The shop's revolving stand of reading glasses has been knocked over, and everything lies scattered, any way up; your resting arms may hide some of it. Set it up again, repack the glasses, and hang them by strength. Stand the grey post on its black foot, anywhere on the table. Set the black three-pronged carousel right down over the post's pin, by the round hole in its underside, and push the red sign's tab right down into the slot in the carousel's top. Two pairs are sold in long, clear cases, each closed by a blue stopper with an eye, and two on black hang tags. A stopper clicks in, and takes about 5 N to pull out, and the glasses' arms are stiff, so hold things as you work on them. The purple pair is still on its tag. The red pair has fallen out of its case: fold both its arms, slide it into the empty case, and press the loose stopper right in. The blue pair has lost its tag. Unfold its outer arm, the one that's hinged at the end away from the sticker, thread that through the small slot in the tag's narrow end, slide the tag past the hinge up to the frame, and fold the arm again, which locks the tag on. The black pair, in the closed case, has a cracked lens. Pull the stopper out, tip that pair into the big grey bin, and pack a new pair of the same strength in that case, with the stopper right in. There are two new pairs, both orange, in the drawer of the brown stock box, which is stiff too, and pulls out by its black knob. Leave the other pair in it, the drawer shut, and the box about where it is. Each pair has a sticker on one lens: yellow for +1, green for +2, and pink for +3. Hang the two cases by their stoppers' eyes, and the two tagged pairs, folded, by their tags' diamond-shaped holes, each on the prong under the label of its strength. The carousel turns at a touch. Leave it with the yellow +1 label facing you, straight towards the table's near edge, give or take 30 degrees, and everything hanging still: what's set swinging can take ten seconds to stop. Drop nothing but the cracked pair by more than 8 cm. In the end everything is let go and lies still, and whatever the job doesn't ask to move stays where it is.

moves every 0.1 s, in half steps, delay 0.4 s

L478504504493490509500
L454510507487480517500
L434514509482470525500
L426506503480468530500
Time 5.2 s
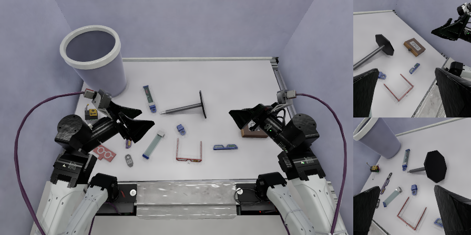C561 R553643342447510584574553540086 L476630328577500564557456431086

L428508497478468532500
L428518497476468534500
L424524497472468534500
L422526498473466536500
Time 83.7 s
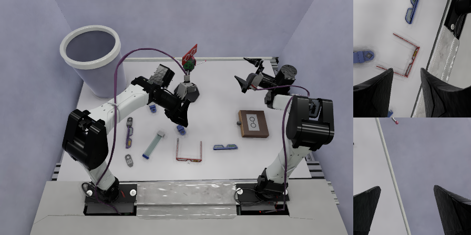C561 R569660407416500554527414543085 L512673342573567489534450421041

L582566502528520520500
L582566498529520518500
L582566494529520518500
L583566488531520516500
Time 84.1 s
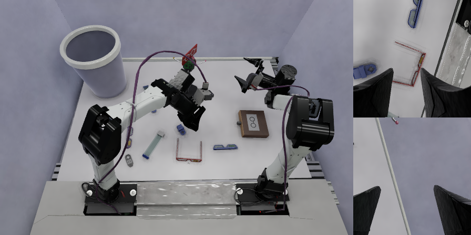C561 R569660407416500554527414543085 L524679341565575488529461412041

L585564486531520516500
L579564486529518514500
L562554494525514510500
L550550494521510509500
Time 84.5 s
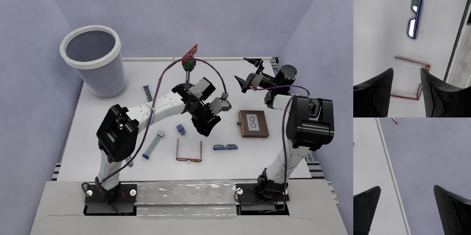C561 R569660407416500554527414543085 L536686338558581491521474406041

L542546497519508509500
L544542497519508507500
L541542491516508505500
L533542490514508505500
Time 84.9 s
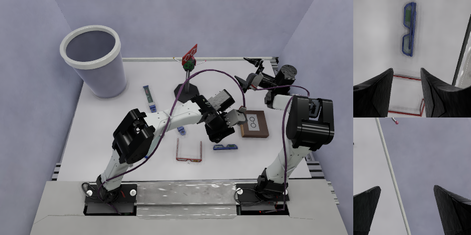C561 R569660407416500554527414543085 L546691333552585494513486402041

L530538494512506505500
L528536500510504503500
L528536500510504503500
L526538498508506503500
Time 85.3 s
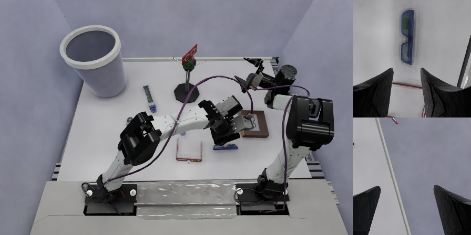C561 R569660407416500554527414543085 L550693331550586498509492401041

L526538496508506503500
L524534498508504503500
L518532499506504504500
L514528501
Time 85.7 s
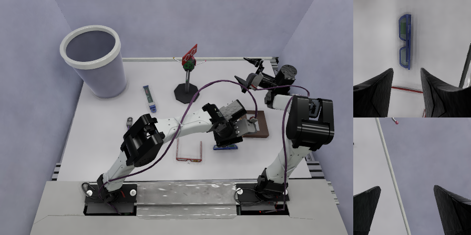C561 R569660407416500554527414543085 L552694330549587500508496400041

L512528503
L510530503
L508530501
L508528501
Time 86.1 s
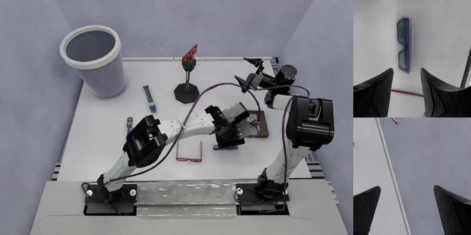C561 R569660407416500554527414543085 L554695329549587501506498400041

L506518500
L506506500
L504498502
L502496502
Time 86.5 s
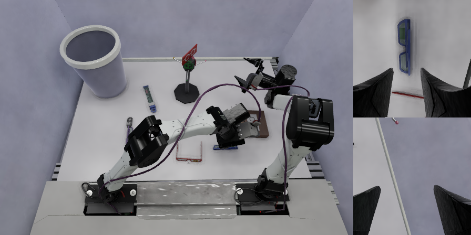C561 R569660407416500554527414543085 L555697330548588502506499400041

hold
hold
hold
hold
